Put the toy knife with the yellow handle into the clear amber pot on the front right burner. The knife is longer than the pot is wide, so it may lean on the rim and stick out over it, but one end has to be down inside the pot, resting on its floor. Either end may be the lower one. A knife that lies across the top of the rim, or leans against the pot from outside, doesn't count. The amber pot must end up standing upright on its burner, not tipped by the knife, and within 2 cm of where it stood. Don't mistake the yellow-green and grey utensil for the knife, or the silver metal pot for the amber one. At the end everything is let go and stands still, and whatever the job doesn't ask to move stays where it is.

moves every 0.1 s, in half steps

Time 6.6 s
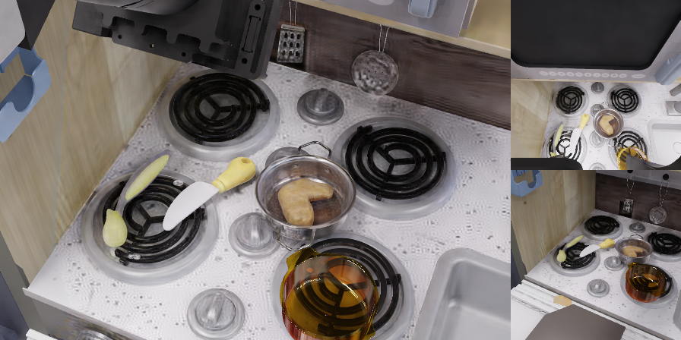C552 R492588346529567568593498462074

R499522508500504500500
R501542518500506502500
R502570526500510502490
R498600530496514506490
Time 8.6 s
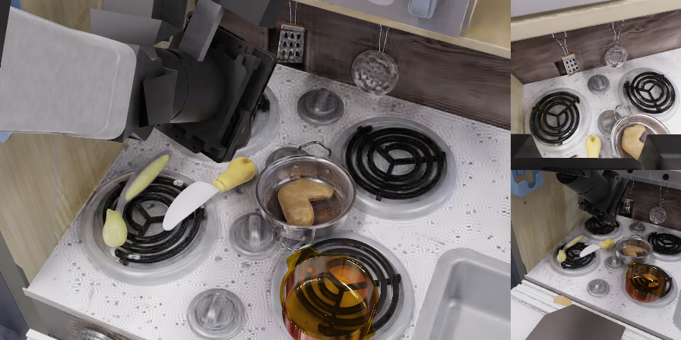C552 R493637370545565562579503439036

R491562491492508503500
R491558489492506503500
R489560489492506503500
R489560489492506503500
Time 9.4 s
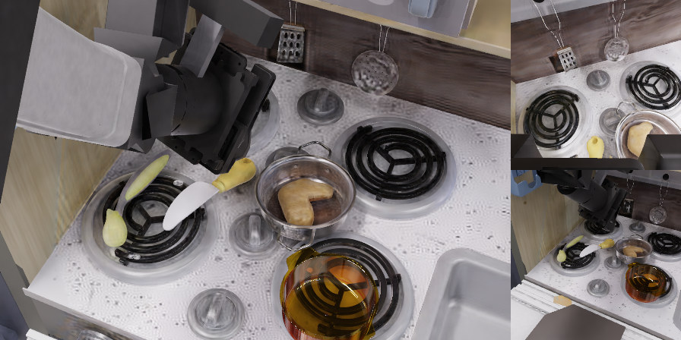C552 R493643372546565560577504436036

R491538485492502503500
R491538485492502503500
R491538485492502503500
R491538485492502503500
R491536485492502501500
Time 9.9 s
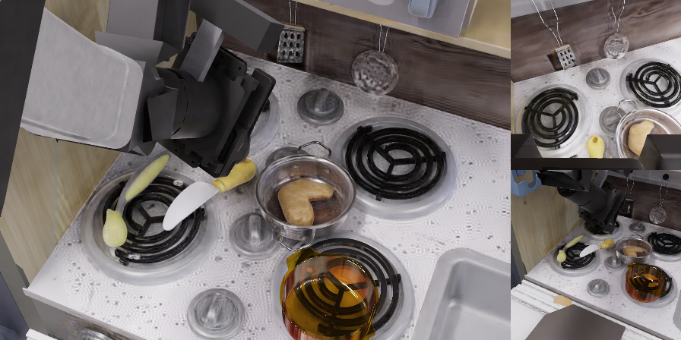C552 R493645372546566559576504436036

R493526485494500502500
R495516488
R499508492
R500504496
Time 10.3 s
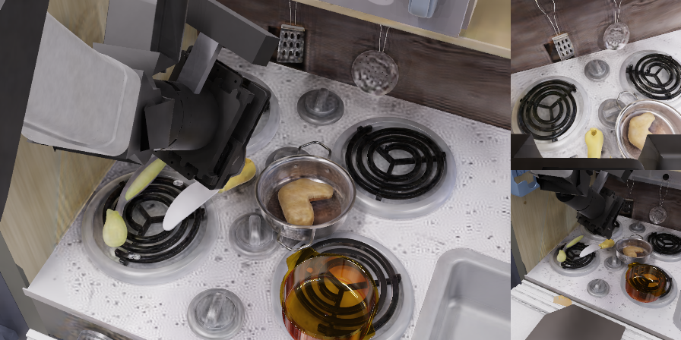C552 R492647370546567558576503436036

hold
hold
hold
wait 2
R502518504498498500500
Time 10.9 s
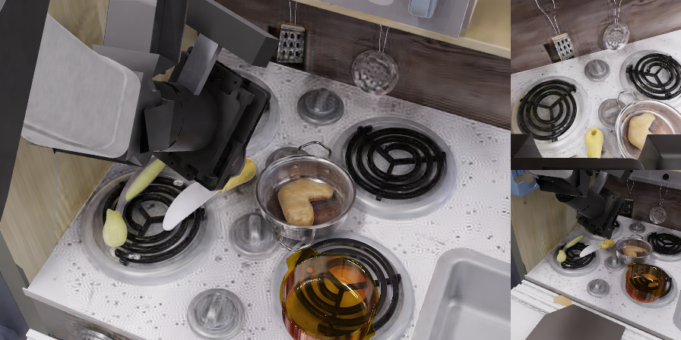C552 R492647370546567558576503436036

R503532506498494500500
R503540506498492500500
R503534506498492500500
R501522510502490500500
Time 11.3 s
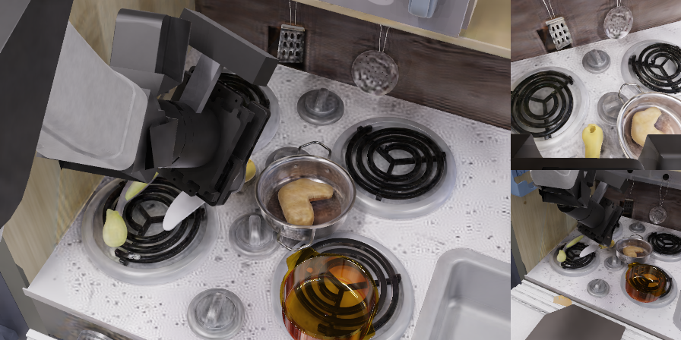C552 R492654370546569557577502436036

R501514512502492500500
R501510512502492500500
R501512508502492500500
R502512506502492500500
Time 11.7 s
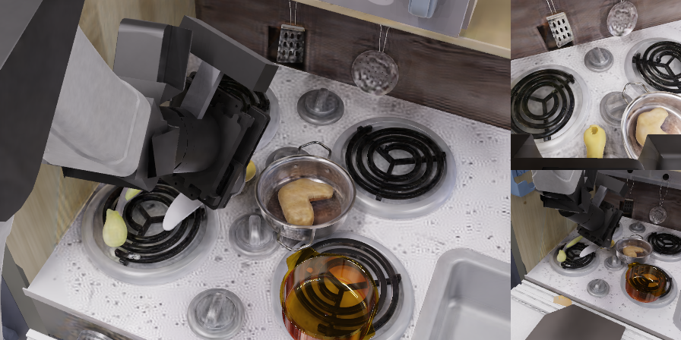C552 R492656371545568558577502437036

R502514506500492500500
R502514504500494500500
R502508504
R502502504
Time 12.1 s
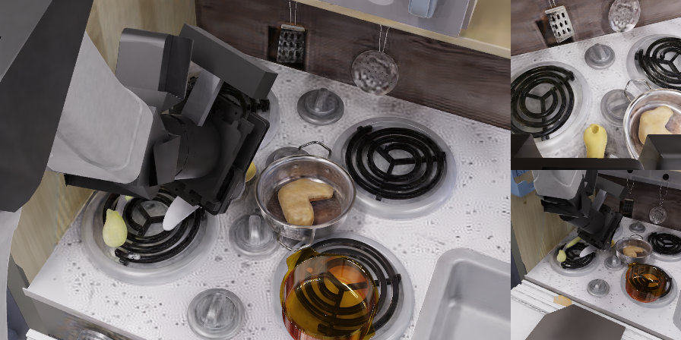C552 R491658371545568558578502437036

R502498504
hold
hold
hold
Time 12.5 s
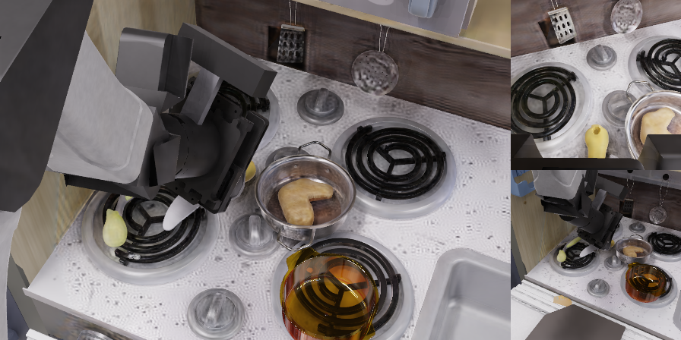C552 R491658371544568559579503438036

hold
hold
hold
hold
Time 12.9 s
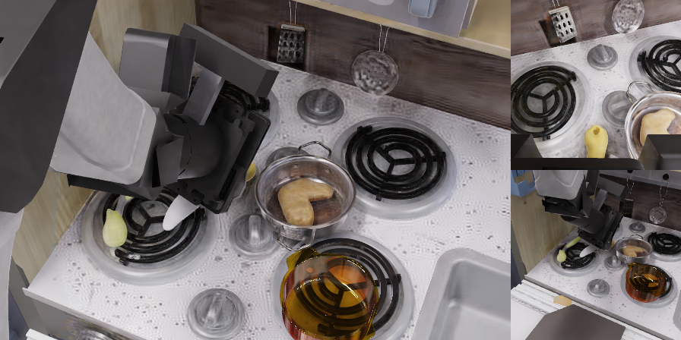C552 R492658371543568559579503439036

hold
hold
R500500500500500500464
R500500500500500500464
R500500500500500500477
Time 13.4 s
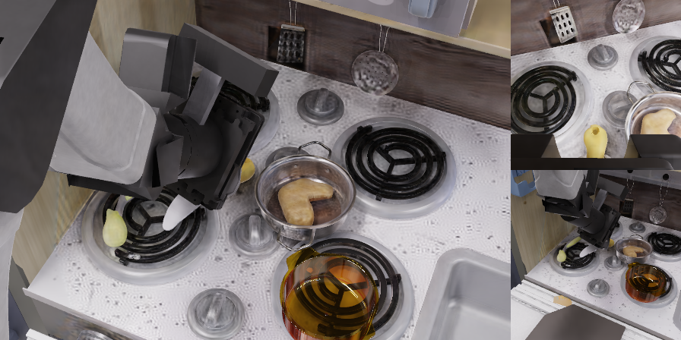C552 R491658371543568559579503439019

R502500500500500500481
R500500500500500500481
R502500500500500500481
R496482496500502500490
R493464491500504500490
R498434480498506502490
R502406470496506504490
R516380453491506507490
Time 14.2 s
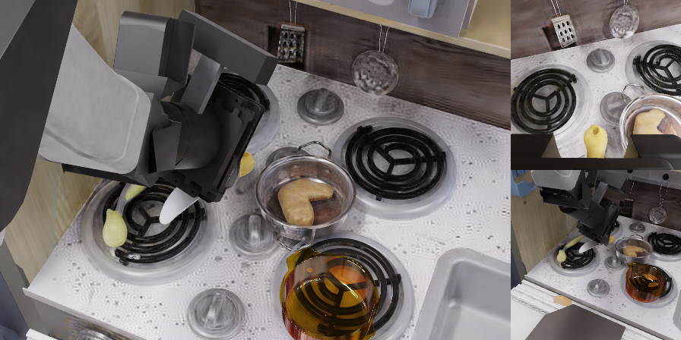C552 R492651369543569558579502439019

R527372438487508511490
R537402421481506514490
R537432413477504516490
R528462406473500516490
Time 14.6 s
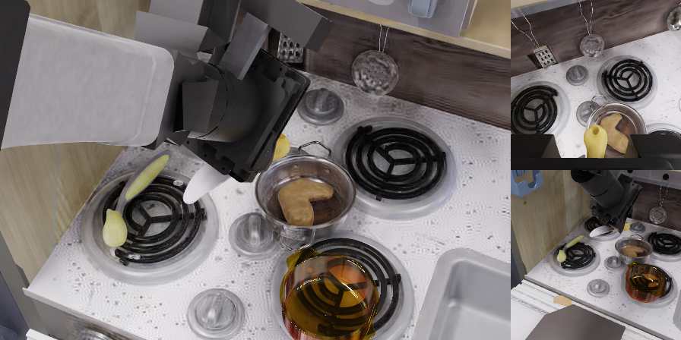C552 R500637360544573553575503434019

R522484401470498518490
R522486405475496516490
R525480412481496514490
R525478420485496513490
